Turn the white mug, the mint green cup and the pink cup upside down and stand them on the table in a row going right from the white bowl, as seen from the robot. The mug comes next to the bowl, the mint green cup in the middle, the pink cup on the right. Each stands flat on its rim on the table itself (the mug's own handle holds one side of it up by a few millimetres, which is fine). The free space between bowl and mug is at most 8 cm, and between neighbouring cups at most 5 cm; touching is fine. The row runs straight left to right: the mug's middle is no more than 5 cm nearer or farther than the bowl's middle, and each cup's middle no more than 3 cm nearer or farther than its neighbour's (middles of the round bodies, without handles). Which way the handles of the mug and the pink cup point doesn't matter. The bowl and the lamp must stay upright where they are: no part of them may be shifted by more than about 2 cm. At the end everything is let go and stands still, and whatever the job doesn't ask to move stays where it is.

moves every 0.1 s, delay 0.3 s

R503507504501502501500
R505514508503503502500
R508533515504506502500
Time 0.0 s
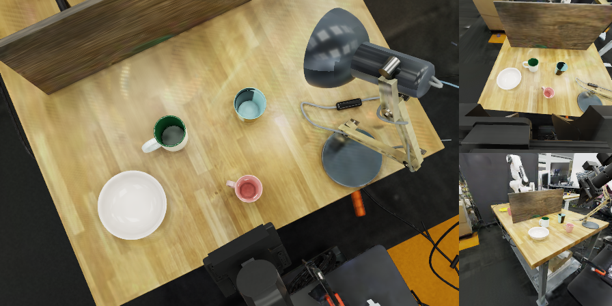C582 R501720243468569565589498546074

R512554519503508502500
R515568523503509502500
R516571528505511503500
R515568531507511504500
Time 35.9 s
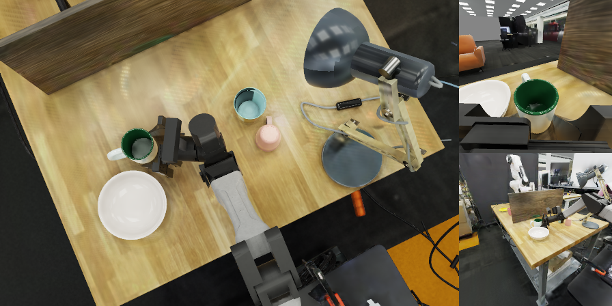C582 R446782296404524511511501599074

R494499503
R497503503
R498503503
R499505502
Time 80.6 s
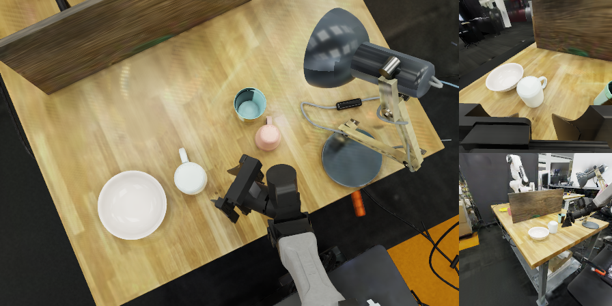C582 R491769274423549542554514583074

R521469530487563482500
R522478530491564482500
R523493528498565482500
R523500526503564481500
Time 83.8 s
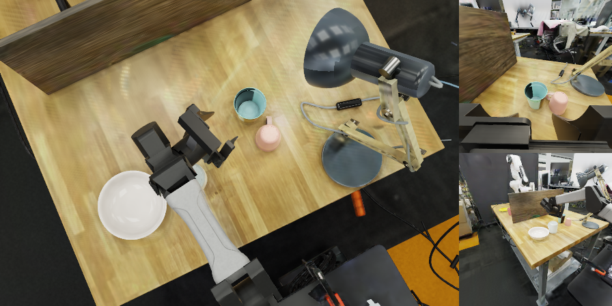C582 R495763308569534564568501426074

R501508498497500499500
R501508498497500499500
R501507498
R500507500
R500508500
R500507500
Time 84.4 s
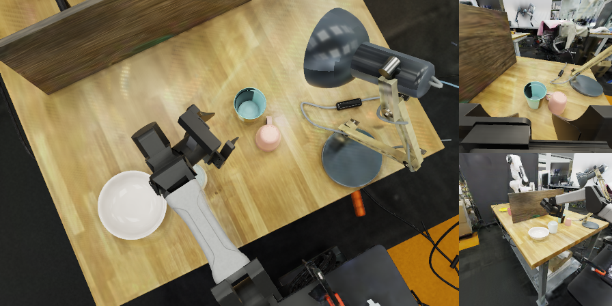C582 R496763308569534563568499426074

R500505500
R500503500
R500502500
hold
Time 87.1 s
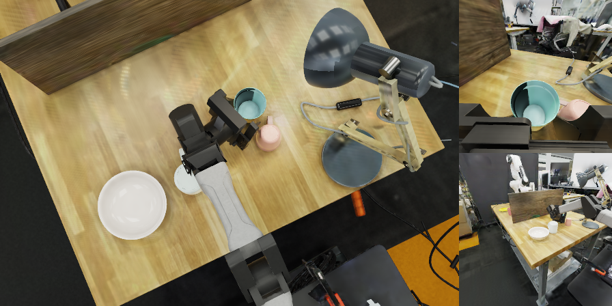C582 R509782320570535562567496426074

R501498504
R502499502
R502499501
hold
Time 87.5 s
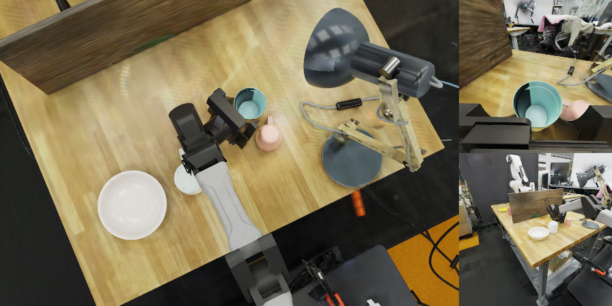C582 R509782322569535563568498427074

hold
hold
hold
R504501500
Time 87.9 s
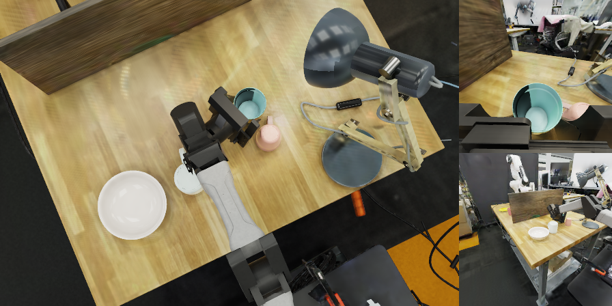C582 R509782322569534563568498427074

R508501501
R508501502
R507500502
R504496502
R501496501
R500496501
R500496501
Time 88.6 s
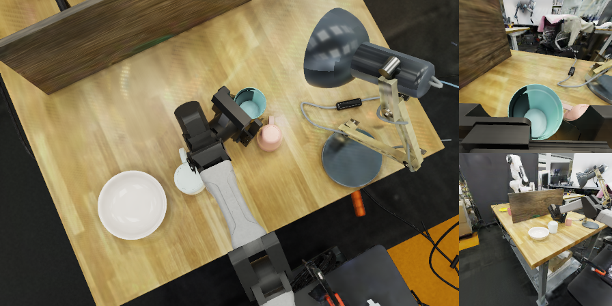C582 R511783323569535563568498427074

R500496501
R500496501
R500496501
R500496501
R500496501
R500496501
R500496501
R500497501
R500498500
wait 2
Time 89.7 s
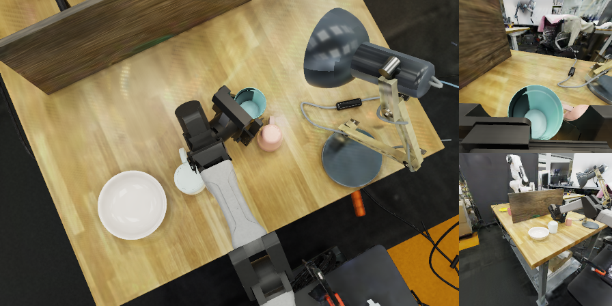C582 R511783323569535563568498427074

hold
R500499499500500500460
R500499499500500500460
R500499499500500500460
R500499499500500500460
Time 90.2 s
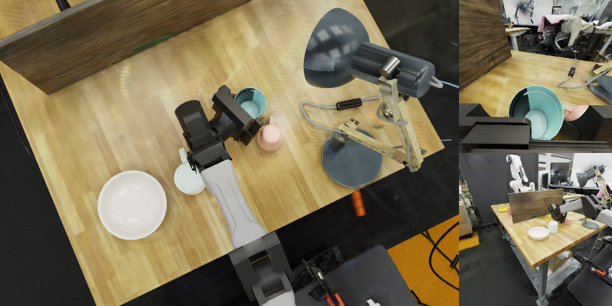C582 R511782323569535563568498427069

R500499499500500500460
hold
R500486500
R499473501502500500490
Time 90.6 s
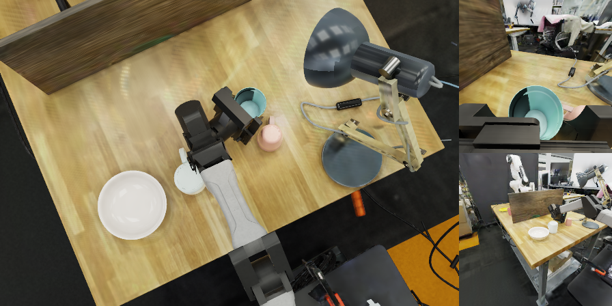C582 R511782323569535563568498427064

R500467499500500500490
R501460497499500500490
R499453492497497504490
R497448488495494508490
R493446473489490516490
R490447460484488522490
R487457444477487529490
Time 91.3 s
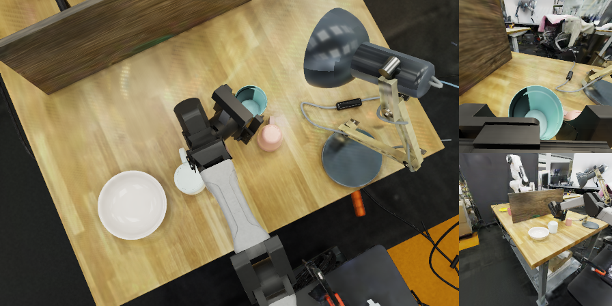C582 R511775322568537563569497428064

R485469433473488533490
R483486425468491536490
R483499419464494537490
R482512418462498538490
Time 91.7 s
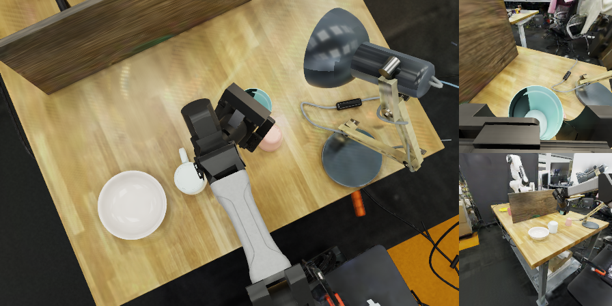C582 R508754310547561564578505438064

R483518416461501538490
R483523419463505538490
R482523424465507538490
R483526435470510535490
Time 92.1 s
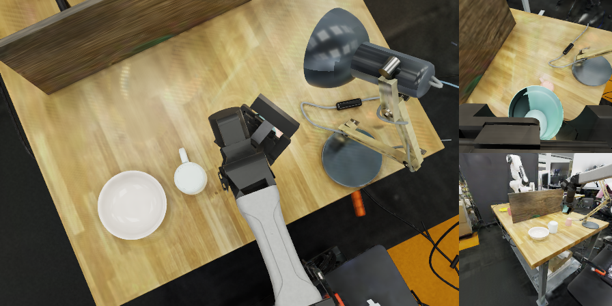C582 R506752293521586546578514439064

R484528446475511531490
R486531461481510524490
R488533476487509518490
R488522495496506512490
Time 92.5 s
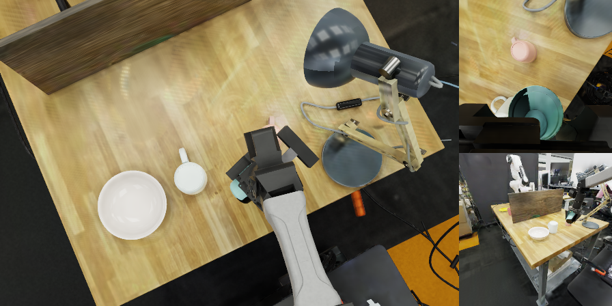C582 R505763270492599512567514427064

R489517505502503508490
R491511509503502505490
R493509508502502503490
R495507505
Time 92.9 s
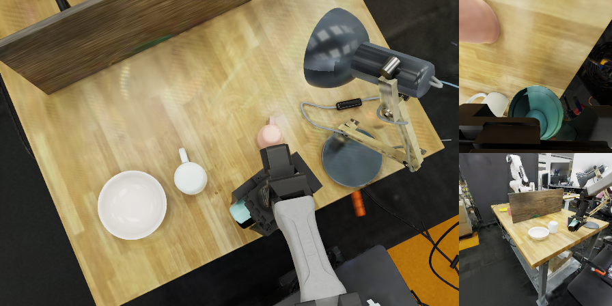C582 R503773259476597497559512420063

R496508503
R497508502
R497508501
R498508500
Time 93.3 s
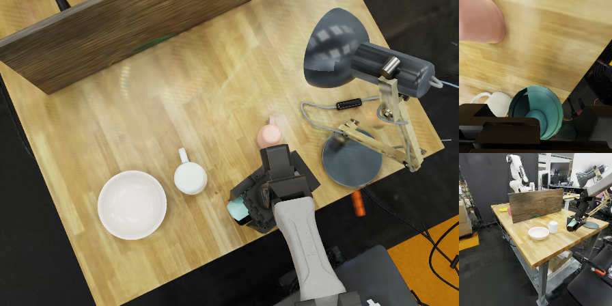C582 R502773261474596500559516421063

R499508499
R500508498
R500506498
R500502499
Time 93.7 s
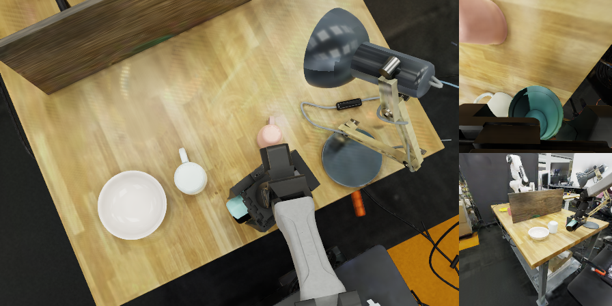C582 R502773262473596501558517420063

hold
hold
hold
R500507498
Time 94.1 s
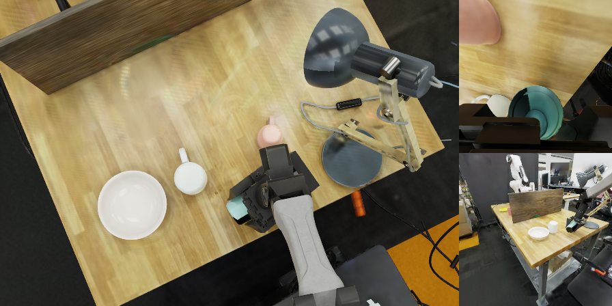C582 R502775261473596500557516419063

R500516497499500499490
R501520497
R501521498
R500513503
R499506506503500500490
R500501507503500500490
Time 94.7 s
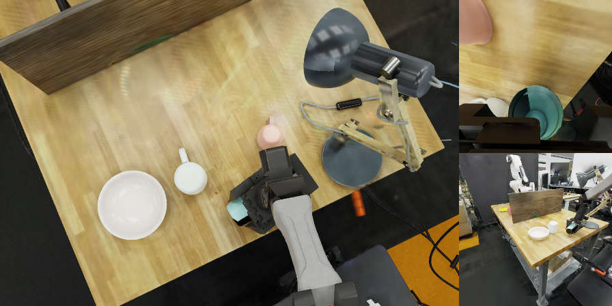C582 R502780260473596498557514419063

R500499507
R500499504
R500499503
R500499503502500500514
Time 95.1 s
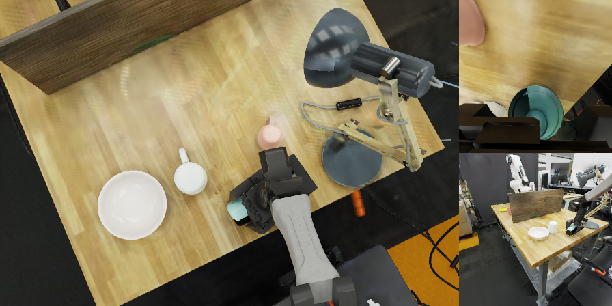C582 R502782260473596498557515419063

R500499503501500500512
R500499503501500500511
R500499502
hold
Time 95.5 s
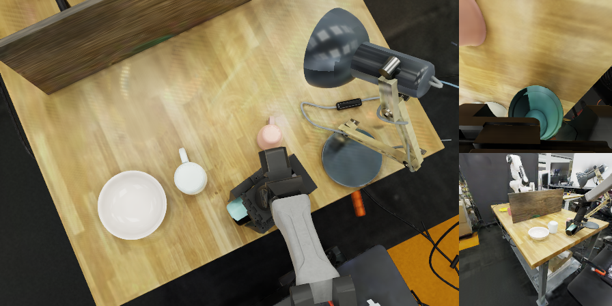C582 R502782261473596499557515419068

hold
hold
hold
hold
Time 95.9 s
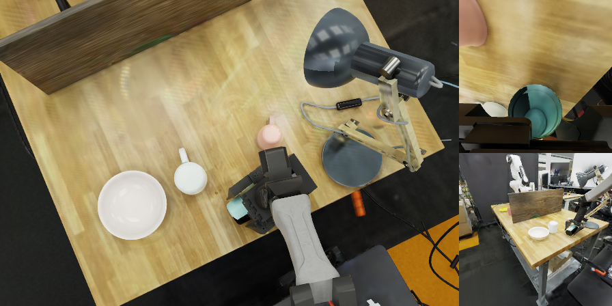C582 R502782261473596499557515419074

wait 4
R503487502
R506475502502500500500
R507465498
R509457492
R510450489501494498500
R509446488504488496500
R508457487507470491500
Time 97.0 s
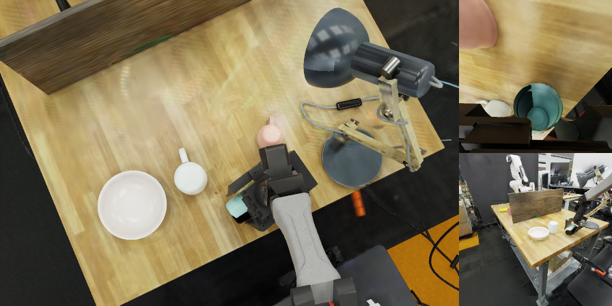C582 R502779262473596500557516419074

R509470482509456486500
R509479482511442481500
R508485479511434478500
R508489480509430476500
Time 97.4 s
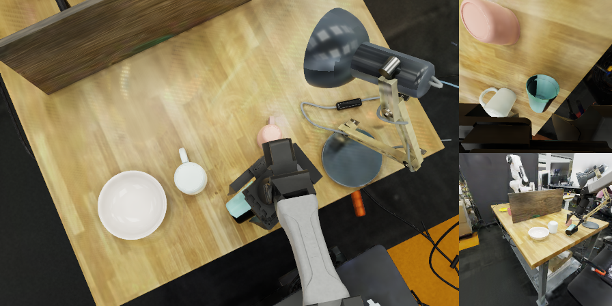C582 R503767263475597503567520428074

R511493483508429474500
R515496483506429473500
R517496483505429471500
R516496486504429471500
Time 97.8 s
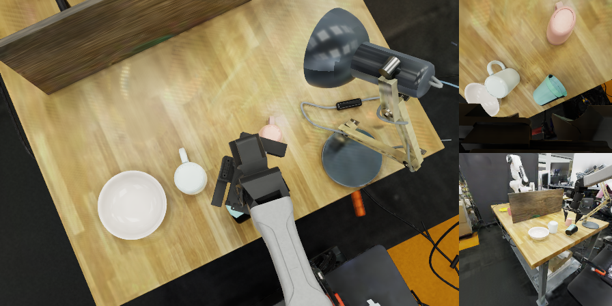C582 R499760262486599508598515484074

R514494491504429470500
R513494493503429470500
R513494493503430469500
R511491496503430469500
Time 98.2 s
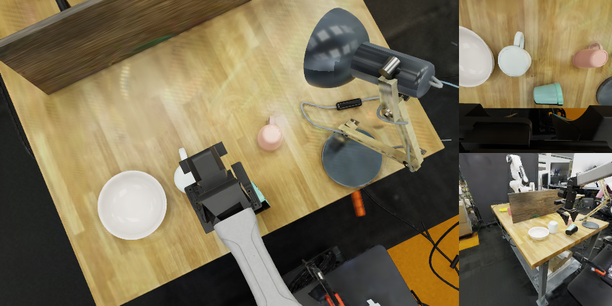C582 R497759258501599513586493550074

R506485502505431471500
R502481507506434473500
R499482508506437473500
R500485507506446476500
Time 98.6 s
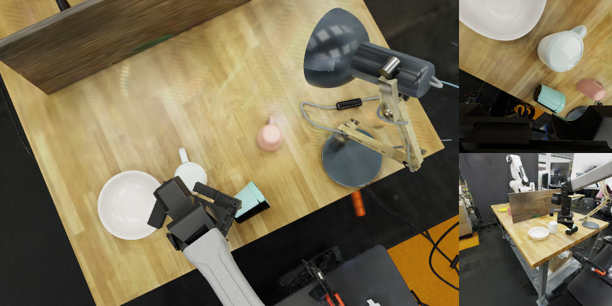C582 R497763252518597517521479596074

R500487505505454478500
R501488506505467484500
R501489507505477489500
R501487507505486493500
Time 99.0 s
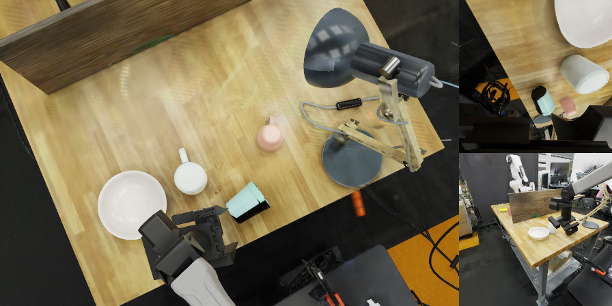C582 R497763251525593528468481593074

R502487505505492496500
R502486503504495497500
R503487501504496498500
R503488500504497498500
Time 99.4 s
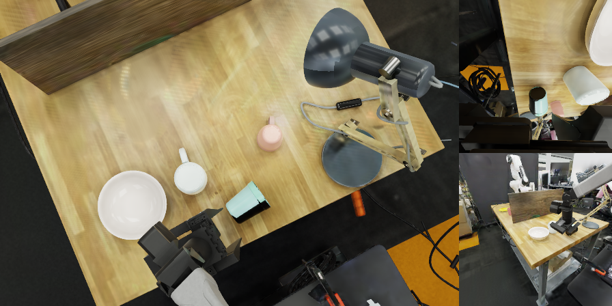C582 R497764252527590533447485584074

R503488499504497498500
R503489499503498499500
R502493499
R502497500
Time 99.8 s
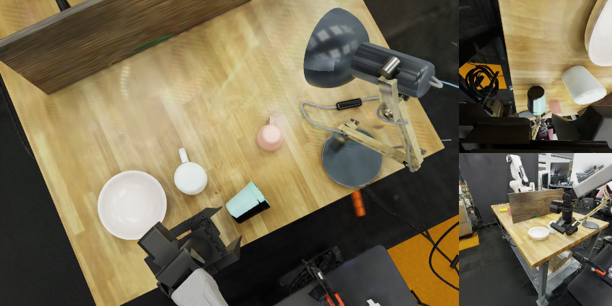C582 R497763252527589536445484582074

R502501499
R501502499
hold
hold
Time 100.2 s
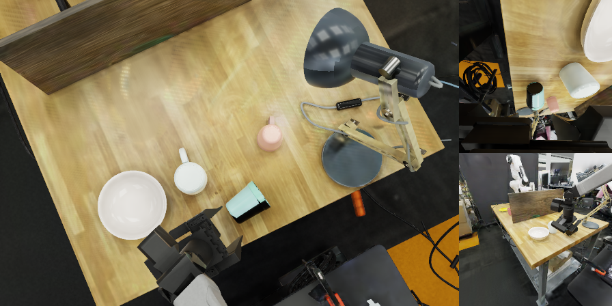C582 R497761252527588538443482581074

hold
R504512503499499499500
R508524507498498499500
R512533510
R512538513
R511538515
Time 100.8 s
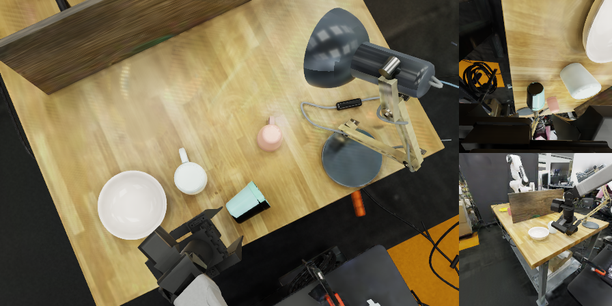C582 R497761252527588539443483580074

R508538514498501499500
R506536511
R506534511
R507533510
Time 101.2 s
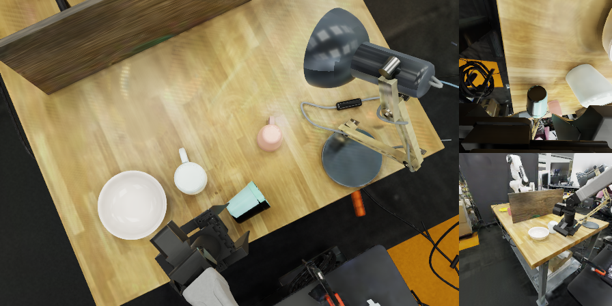C582 R501769255527588539442483580074

R509533510
R506528508498500500500
R503523507499500501500
R501518504
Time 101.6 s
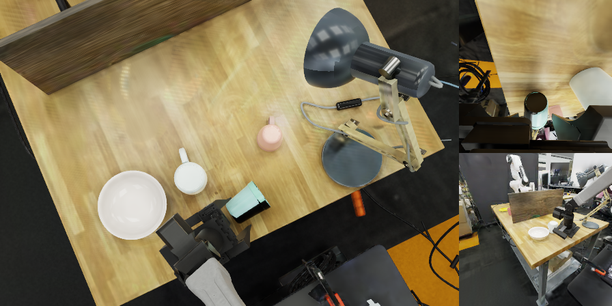C582 R502775258528588539442483580074

R501516502
R503517500497500500500
R504517498496500499500
R504515498496500499500
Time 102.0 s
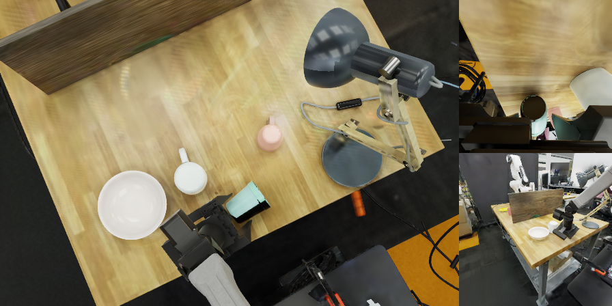C582 R502778261526587541442480579074

R503510497497500499500
R500504498
R498501499
R498500500
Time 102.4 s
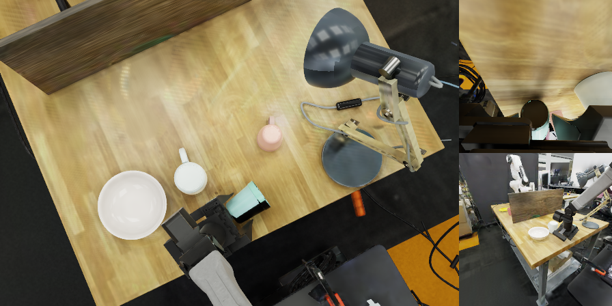C582 R504781261528588540442482579074

hold
R499500500500500501460
R499500500500500501460
R499499500500500500460
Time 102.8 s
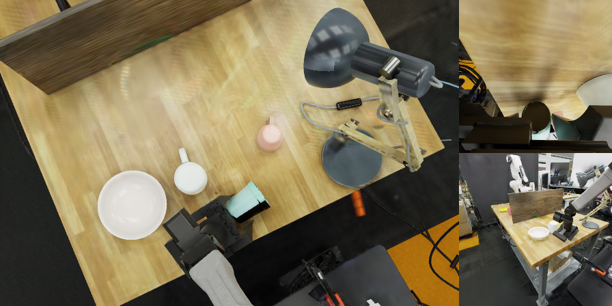C582 R504782260527588539442483580074

R500499500500500500460
R499499500500500500460
R500499500500500500460
R500488501500502502490
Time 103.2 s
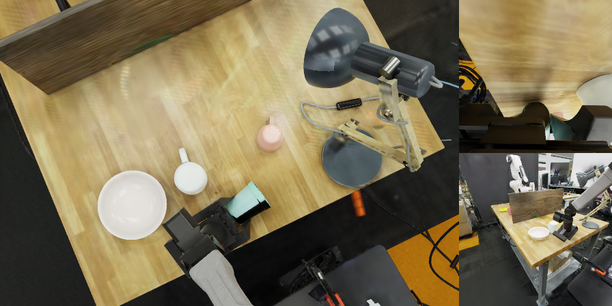C582 R504782260527588539442483580058

R500476502501503503490
R500469501504512513490
R501463500508520523490
R498456506513529535490
R497455510516535542490
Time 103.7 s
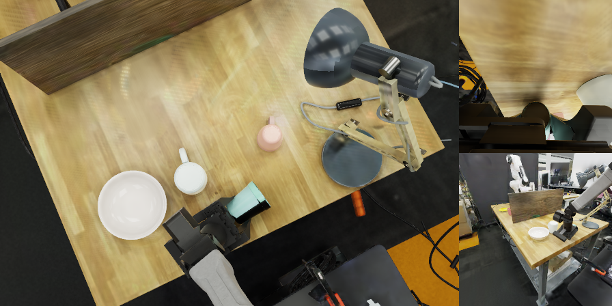C582 R504782260527589538443483580058

R494463514516537546490
R491470517516537548490
R488474520515536550490
R486474524515535552490
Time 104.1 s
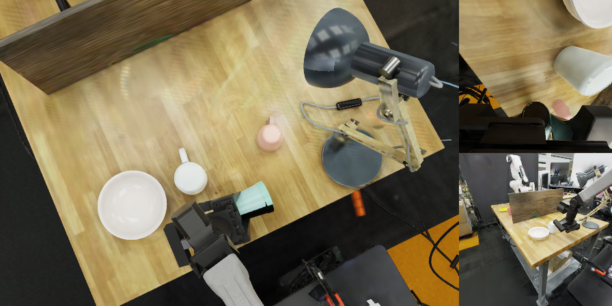C582 R504772262511590543473461588058

R483477528514533554490
R481479532514532555490
R480479536514529557490
R478477539515526558490
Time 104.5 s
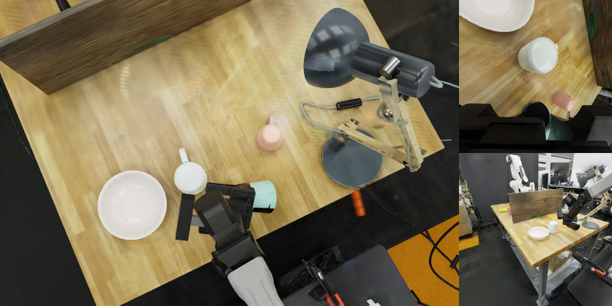C582 R503768268491584554525450583058

R478477543515522556490
R478479546515518554490
R480487544514513546490
R483495537511509538490
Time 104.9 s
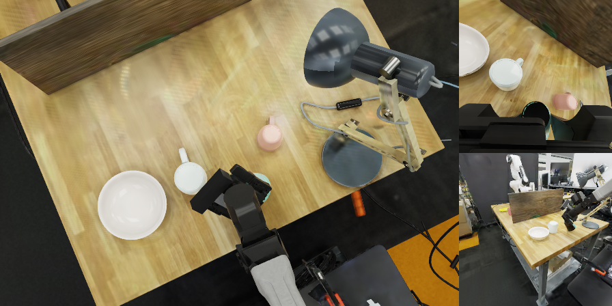C582 R502767277472568568570465563058

R485497526509504527490
R487494519508502518490
R490489513507501512490
R493488509506501508490
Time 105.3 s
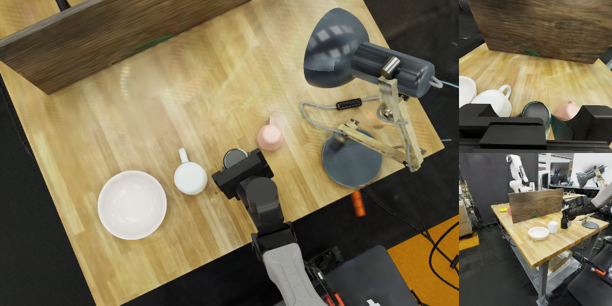C582 R499769290460545580588493547058

R496490506504501506490
R498493504502501504490
R498497502501501503490
R499498501
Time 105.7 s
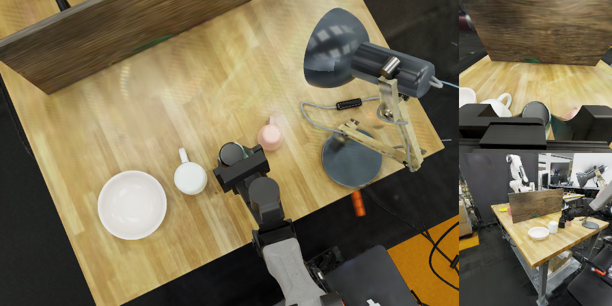C582 R497767292457537582588497547058

R499498501
hold
hold
hold
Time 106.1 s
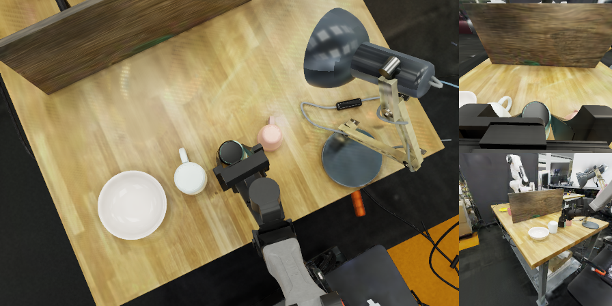C582 R496766293457535583589499546058

hold
hold
hold
hold
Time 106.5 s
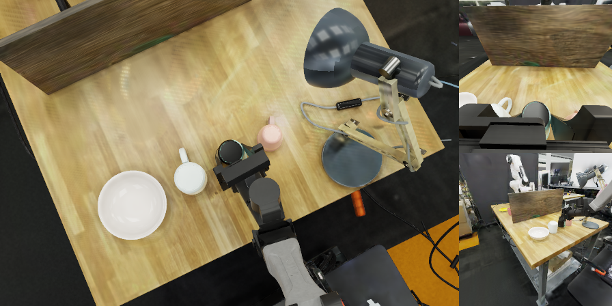C582 R496766293457534583589500546058

hold
R501511498
R502520497498500499490
R501523497
R501520499
R500507502502500500490
R500504502
R500504501
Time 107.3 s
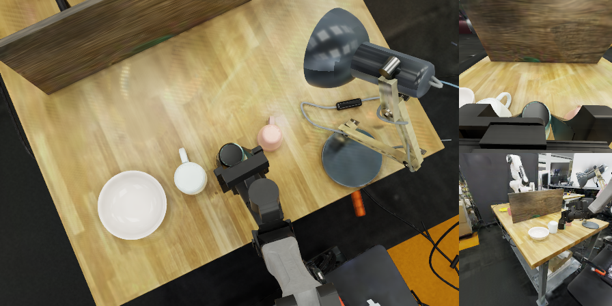C582 R496771292457536583589500546058

R501504500
R501504500
R501504499
R501504499499500499517
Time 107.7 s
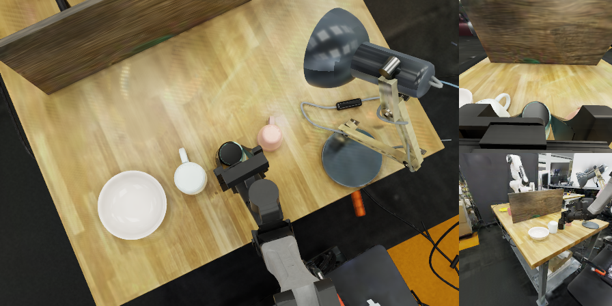C582 R496771293457534584589499546058

R501504499499500499517
R501504499499500500517
R501503499
hold
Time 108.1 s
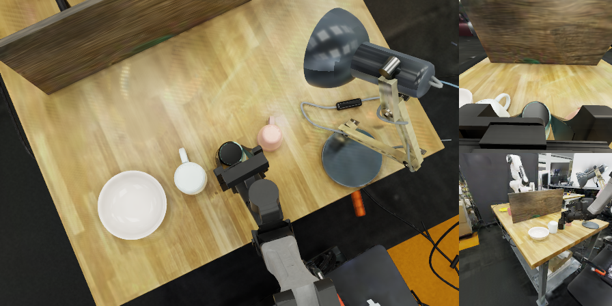C582 R496772293457534584589499546066

hold
hold
hold
hold
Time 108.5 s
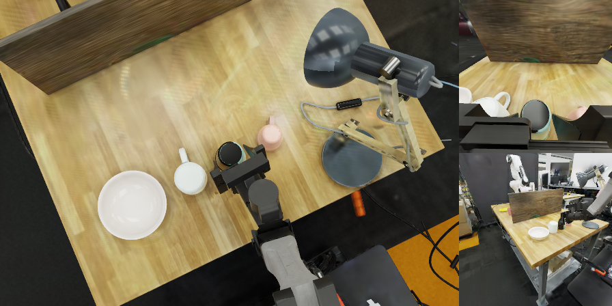C582 R496773293457535583589500546074

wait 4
R505494492
R511490484
R516485474
R517471474504500501500
R514455476507500501500
R512448478507499501500
R507439487508499501500
